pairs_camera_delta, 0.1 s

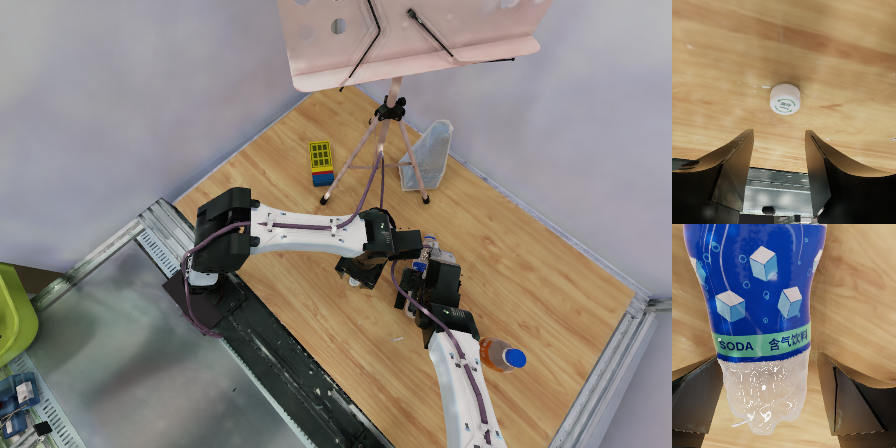R 218 198 702, 20 -1 98, 96 21 -19, 77. L 47 135 693, -1 34 94, 87 47 -15, 46. Camera 750, 0 -33 -94

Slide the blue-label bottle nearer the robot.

R: position x=+1 y=-1 z=-2 rotation rx=+0.0 ry=+0.0 rz=+0.0 grip=+1 | L: grip=+1
